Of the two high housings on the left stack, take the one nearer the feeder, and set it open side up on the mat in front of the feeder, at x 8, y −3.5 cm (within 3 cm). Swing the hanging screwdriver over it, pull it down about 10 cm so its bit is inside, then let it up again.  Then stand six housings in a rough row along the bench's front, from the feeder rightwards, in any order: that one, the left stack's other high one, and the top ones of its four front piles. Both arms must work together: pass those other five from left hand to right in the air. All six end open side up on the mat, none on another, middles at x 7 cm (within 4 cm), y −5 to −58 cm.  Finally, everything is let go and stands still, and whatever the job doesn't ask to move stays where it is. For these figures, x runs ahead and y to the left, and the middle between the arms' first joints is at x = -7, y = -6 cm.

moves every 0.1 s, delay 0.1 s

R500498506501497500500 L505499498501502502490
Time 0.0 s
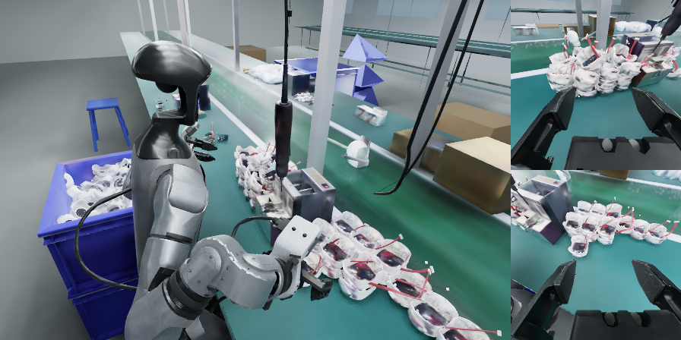C530 R523602341556558559572500431080e463598314 L468608467596529502503495400080e415614427

R499496512502495499500 L511497496503505503490
R499494516503493499500 L515496494504507504494
R498494516503492500500 L515496494504507504500e492490514
R498494516503492500500e505494496 L514497494503506505490e490488514
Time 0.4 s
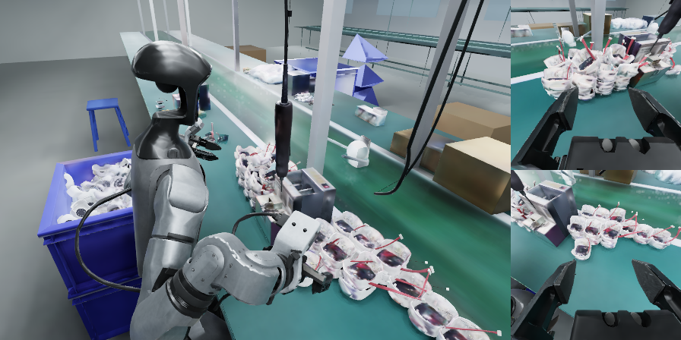C530 R523600345553556564576501435080e465598314 L472607466594533497498499400070e414612430

R498495517503492500500e504493496 L515496492503507504490
R498494518503492499500 L516495492503507503495
R499493517503492499500 L516496493503507504500
R499494516503493499500 L514497493503507504500
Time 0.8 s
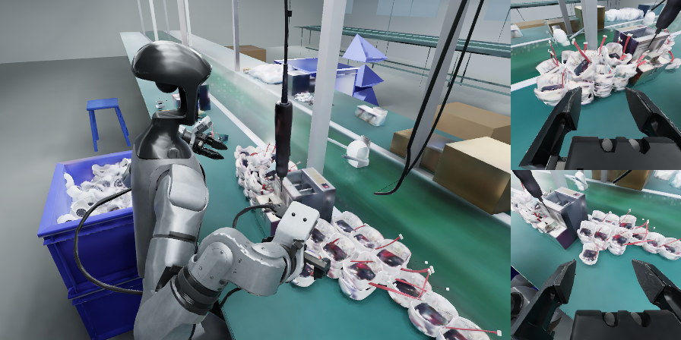C530 R523598350547553570582503443080e467596313 L478606463592539491489502401061e413609436

R498495516503492500500 L513498493503507504490
R498495516503492500500 L512498493503507504490
R498494516503492500500 L513497494504507504494e501489517
R498494516503493500500e507494497 L513498494504506504500e502488517
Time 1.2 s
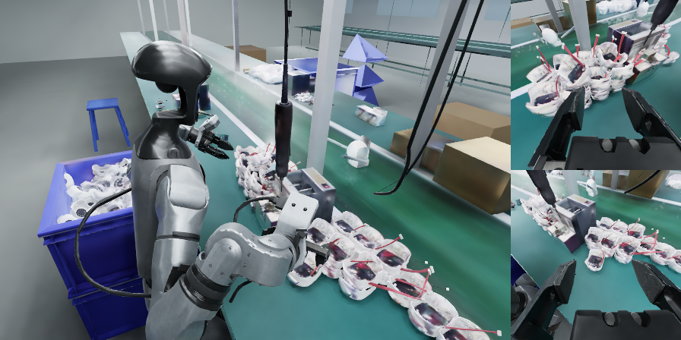C530 R523596356541550576587504451080e471596313 L482605461589544485480505402052e414607442

R498495515503493500500e505493496 L512498493503506504500
R498494516503492500500 L511498494502506504490
R499493517504492499500 L511498494503507504490
R499493517504492499500 L510499494503506504494
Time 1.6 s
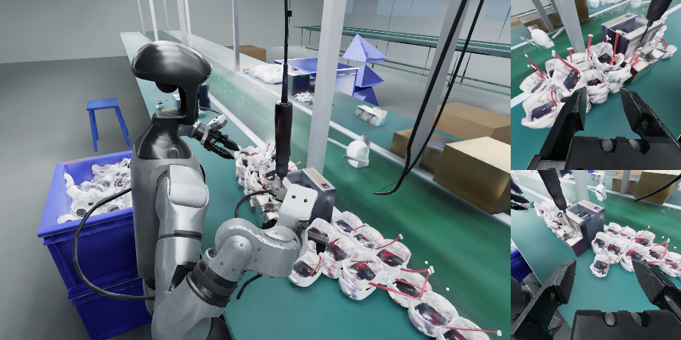C530 R522594362534547581591505459080e474595313 L486604458585549479471508405042e416603447

R499494517503492499500 L510499496503506504500
R499494515503493499500 L510499496503505504500
R499494515503493500500e509495499 L509499497504505504490
R498494516503492500500e508494499 L507500497503505504490
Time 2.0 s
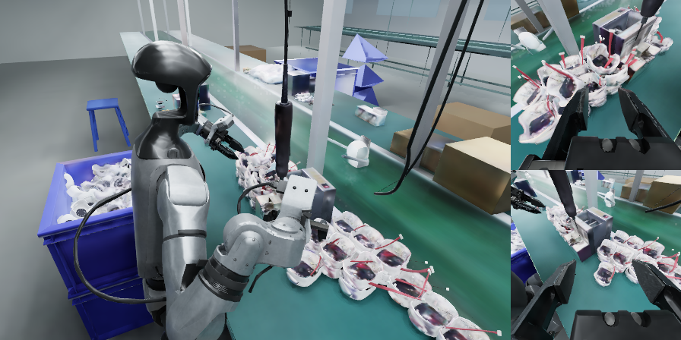C530 R522592367528544586594506466080e478595313 L490604456580554475464510407037e419600452

R498493517504491499500 L507499498504506504494
R498493518504491499500 L507499498503506504500
R499494515503493499500 L506499498503506503500
R499494515503492499500 L506499497503506504490e504485510
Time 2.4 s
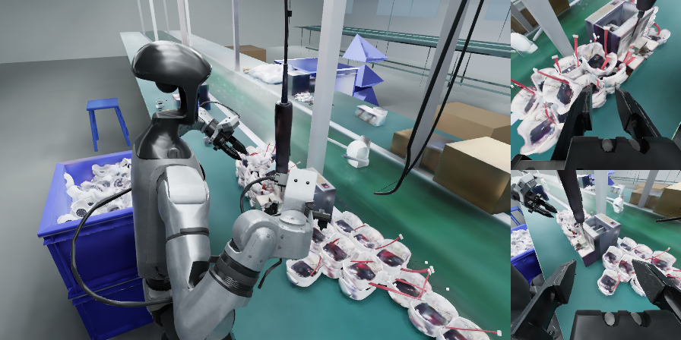C530 R522590373520540590597506476080e482594314 L492605454575560471456512411032e421596456

R499494515504492499500 L507498497504507504490e506483511
R499494516504490499500 L508497497505508504494
R499495515504491499500 L508498498504507503500
R498495515504490499500 L508498498505508504500
